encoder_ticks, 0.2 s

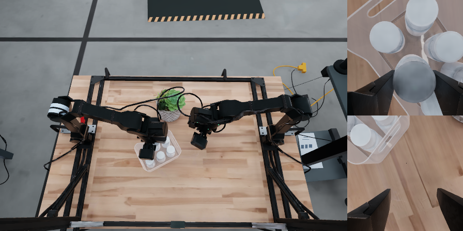R joints 1 97 76 -50 -1 24, -9 -85 138, -2 36 -93, 92 -36 -16, 47. L joints -4 100 71 -49 2 1, -43 106 102, -3 -25 -97, -99 13 -1, 37. Camera -339 25 1046, 42 -1 -91, 1 -100 1
2060,3157,2918,1478,2034,2316,47,1999,3182,2861,1492,2069,2059,37

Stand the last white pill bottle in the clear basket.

2060,3157,2918,1478,2034,2316,46,1998,3186,2840,1516,2069,2055,26
